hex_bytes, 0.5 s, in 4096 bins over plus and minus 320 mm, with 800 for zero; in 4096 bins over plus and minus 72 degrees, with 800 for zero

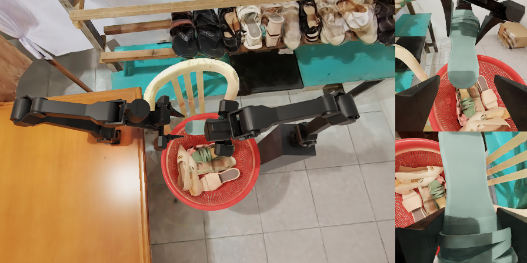R 68 769 230, -28 91 30, 12 -28 95, 60. L -70 749 230, 87 50 -1, -1 -1 -100, 72. Camera 921, -1 96 27, 100 1 0

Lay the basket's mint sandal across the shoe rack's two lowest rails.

800800800800800800C1E81B7F988D80F7D58231E4
